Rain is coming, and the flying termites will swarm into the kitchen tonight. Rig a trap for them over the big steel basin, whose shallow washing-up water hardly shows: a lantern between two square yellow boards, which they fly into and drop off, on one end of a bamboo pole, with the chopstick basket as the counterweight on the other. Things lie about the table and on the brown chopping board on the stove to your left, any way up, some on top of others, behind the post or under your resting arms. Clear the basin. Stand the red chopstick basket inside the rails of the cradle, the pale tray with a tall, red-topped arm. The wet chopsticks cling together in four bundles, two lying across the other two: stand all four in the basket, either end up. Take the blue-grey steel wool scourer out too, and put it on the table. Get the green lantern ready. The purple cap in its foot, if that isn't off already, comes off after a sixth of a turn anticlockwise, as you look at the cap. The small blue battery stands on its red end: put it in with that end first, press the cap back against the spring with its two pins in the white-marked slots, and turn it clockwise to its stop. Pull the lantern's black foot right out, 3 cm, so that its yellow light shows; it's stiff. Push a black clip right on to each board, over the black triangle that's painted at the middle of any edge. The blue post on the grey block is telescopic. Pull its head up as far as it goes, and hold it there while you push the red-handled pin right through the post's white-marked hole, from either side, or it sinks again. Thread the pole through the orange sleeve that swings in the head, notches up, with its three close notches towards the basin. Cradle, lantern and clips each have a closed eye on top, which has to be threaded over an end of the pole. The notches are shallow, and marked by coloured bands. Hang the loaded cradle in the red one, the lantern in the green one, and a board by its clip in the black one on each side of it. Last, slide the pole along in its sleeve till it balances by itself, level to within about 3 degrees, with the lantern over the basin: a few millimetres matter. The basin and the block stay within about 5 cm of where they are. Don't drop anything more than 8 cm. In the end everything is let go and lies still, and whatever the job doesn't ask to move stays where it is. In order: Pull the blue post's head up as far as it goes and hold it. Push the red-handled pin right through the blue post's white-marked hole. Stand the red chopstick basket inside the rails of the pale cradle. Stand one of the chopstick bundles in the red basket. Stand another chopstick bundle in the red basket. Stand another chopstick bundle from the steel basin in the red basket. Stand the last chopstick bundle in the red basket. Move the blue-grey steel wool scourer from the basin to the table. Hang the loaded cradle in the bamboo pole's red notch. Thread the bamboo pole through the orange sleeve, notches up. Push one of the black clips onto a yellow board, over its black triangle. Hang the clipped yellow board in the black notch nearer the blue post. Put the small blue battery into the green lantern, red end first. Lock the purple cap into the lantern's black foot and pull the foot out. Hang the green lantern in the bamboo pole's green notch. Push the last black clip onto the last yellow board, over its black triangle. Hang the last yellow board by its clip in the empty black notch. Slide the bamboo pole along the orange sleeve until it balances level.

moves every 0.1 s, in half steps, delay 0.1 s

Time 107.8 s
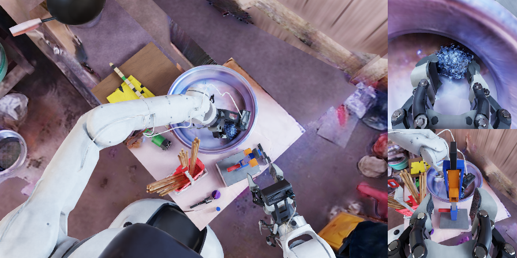C577 R545710273461526589592500540062e555729148 L535784315551585488475501403039e445683295

L497502499499500503467
L498502501501500502467
L498502501500500500467
hold
L497502502
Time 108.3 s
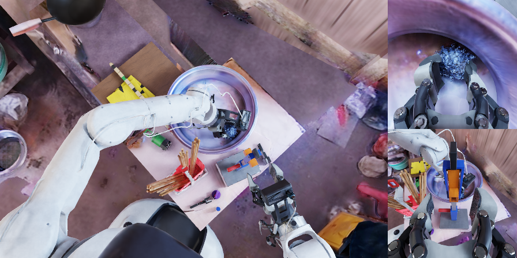C577 R545710273461526589592500540062e555729148 L535784315551585487475501403034e445682295

L497502502
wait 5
L492472502
L488440502500502500490
L465416511502508499490
L444414516501514497490
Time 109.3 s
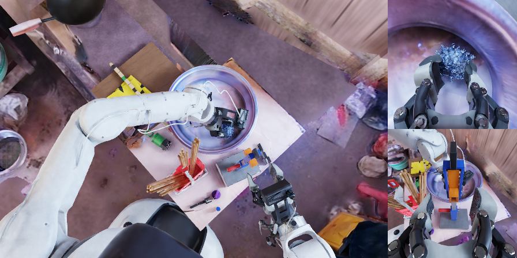C577 R545710273461526589592500540062e555729148 L531778316549586486474500404034e440678297

L424420520500516500490
L421422520500516500490
L421424520500516500490e412460511
L420426521501514497490e411466505
L432440507500512493490
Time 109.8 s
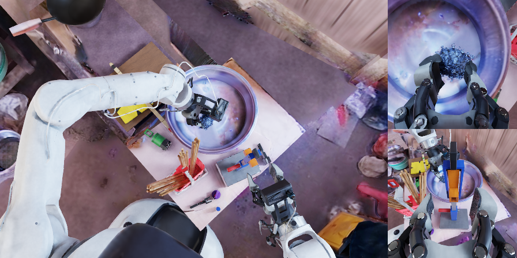C577 R545710273461526589592500540062e555729148 L509761320545587480460499408034e422665302

L439458494500514493490
L438472485500514493490
L439480482502514492490
L438486476502514492490
L437488471499514491490
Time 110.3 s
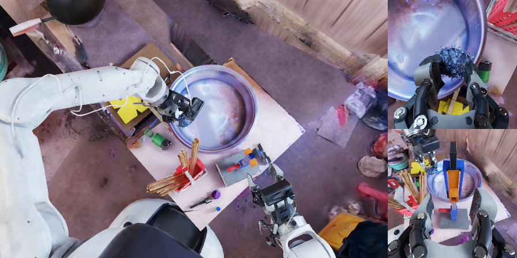C577 R545710273461526589592500540062e555729148 L492755318546585475449502414034e403661301

L439494470499514491490
L441500469500512493490
L442504467500512493490
L456518459500510496490
L469532451498508501490
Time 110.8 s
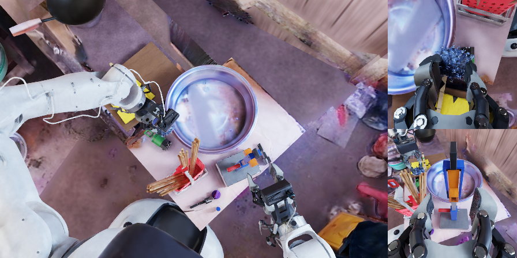C577 R545710273461526589592500540062e555729148 L474757310547583471440506421034e388662296

L477538444498510501490
L481540446498508501490
L484544447498506501490e504504502
L485546449499508503490e509506504
L485546449498510504490
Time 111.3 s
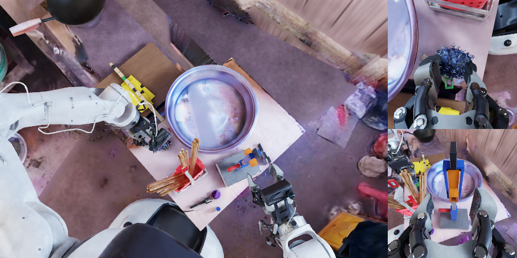C577 R545710273461526589592500540062e555729148 L467769297542584467434503425034e386664294

L489546449498508504490
L487546450499506503490
L495524468
L500522479498504501490
L505526488
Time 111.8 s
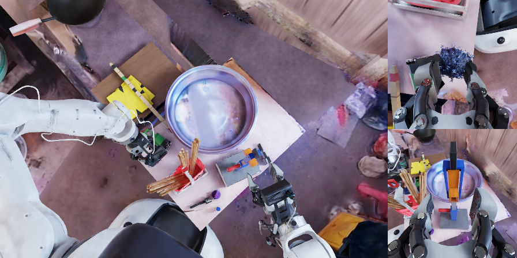C577 R545710273461526589592500540062e555729148 L464779288538585464431500428034e387668295

L502530487
L500524488
L502516492
L505512497
L507512500
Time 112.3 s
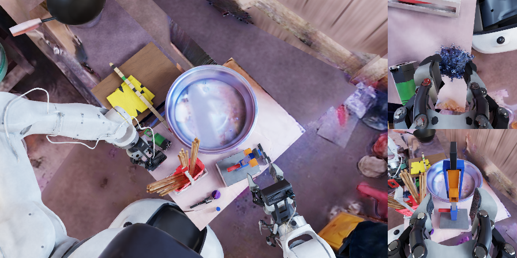C577 R545710273461526589592500540062e555729148 L463785286537585464431500428034e390670296

L508512502
L508512502
L510510501
L509508499
L507502500
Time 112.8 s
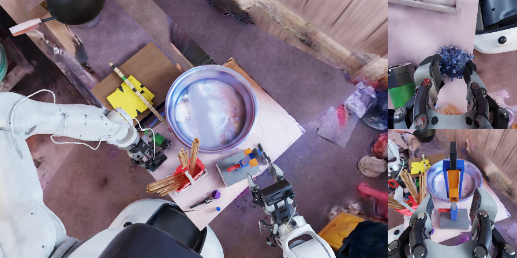C577 R545710273461526589592500540062e555729148 L463789286537585464431500428034e391672297

L508498502
L508498502
L508498502
L506498503
L506498503
L505498501
L505498501
L505498501
L505498501
L505498501
L505498501
L505498501
L505498501500502500525
L505498501500502500525
L506498503502502499522
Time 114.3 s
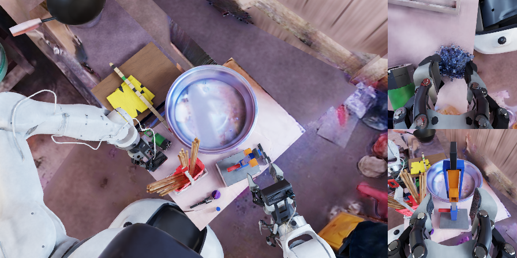C577 R545710273461526589592500540062e555729148 L462789285537585463430499428053e392672297

L500500500500500500506
hold
hold
hold
hold
R487508473487500498472 L492478509
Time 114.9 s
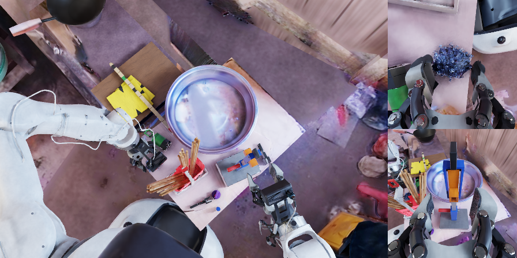C577 R545710273461526589592500540062e556729148 L462789285537585463430499428058e391672296

R475516445475500493472 L483456519
R473514444476498491482 L487452526
R463520456476496491500 L490456531502488499480
R452528461472494491500 L488460535500478500480
R455522470477492492500 L492468530500480500487
